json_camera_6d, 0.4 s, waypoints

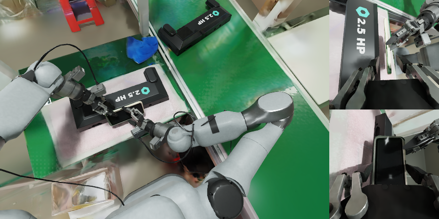R -186 21 837, -81 -37 46, -11 -67 -73, 88. L -228 8 803, 54 42 73, 39 65 -66, 47. Camera 880, 7 -35 -94
{"right": {"position": [-0.186, 0.021, 0.837], "rotation": [-0.576, 0.642, -0.506, -0.106, -0.673, -0.732], "gripper": 0.088}, "left": {"position": [-0.228, 0.008, 0.803], "rotation": [0.745, -0.640, -0.191, 0.386, 0.646, -0.658], "gripper": 0.047}}

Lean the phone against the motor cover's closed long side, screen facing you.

{"right": {"position": [-0.186, 0.021, 0.838], "rotation": [-0.575, 0.642, -0.507, -0.106, -0.673, -0.732], "gripper": 0.047}, "left": {"position": [-0.224, 0.010, 0.806], "rotation": [0.743, -0.641, -0.194, 0.386, 0.646, -0.659], "gripper": 0.000}}
